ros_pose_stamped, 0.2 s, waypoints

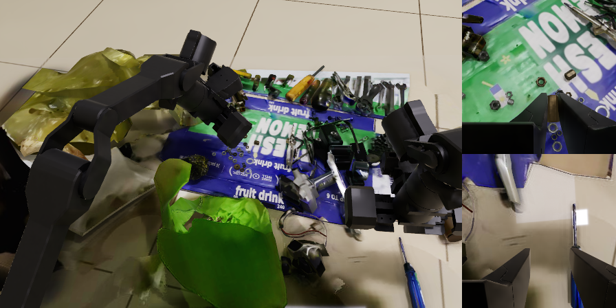R 249 -259 105, 23 -2 -97, -8 -100 0, 29. L 533 10 70, 34 -51 -79, -82 -58 2, 7. Camera -140 -9 699, 68 2 -73, 1 -100 -2
right_pose: {position: {x: 0.2485, y: -0.2586, z: 0.1047}, orientation: {x: 0.992, y: -0.038, z: 0.118, w: 0.006}}
right_gripper: {position: 0.0291}
left_pose: {position: {x: 0.5327, y: 0.0099, z: 0.0699}, orientation: {x: 0.842, y: -0.432, z: 0.280, w: 0.157}}
left_gripper: {position: 0.0065}

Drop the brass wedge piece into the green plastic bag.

right_pose: {position: {x: 0.2483, y: -0.2588, z: 0.1044}, orientation: {x: 0.992, y: -0.038, z: 0.118, w: 0.006}}
right_gripper: {position: 0.0289}
left_pose: {position: {x: 0.4953, y: 0.0170, z: 0.0966}, orientation: {x: 0.894, y: -0.360, z: 0.231, w: 0.130}}
left_gripper: {position: 0.0000}
